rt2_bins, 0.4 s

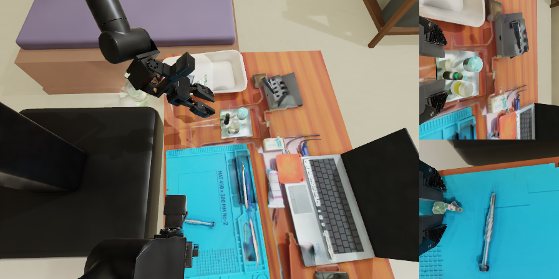R 255 -258 28, 0 -1 -100, 100 -4 0, 19. L 355 185 105, 76 0 -65, 0 -100 0, 33. Camera 335 -202 714, 1 39 -92, 100 -3 0

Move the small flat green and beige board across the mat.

0 128 128 146 128 128 128 216 128 128 128 128 128 128 149
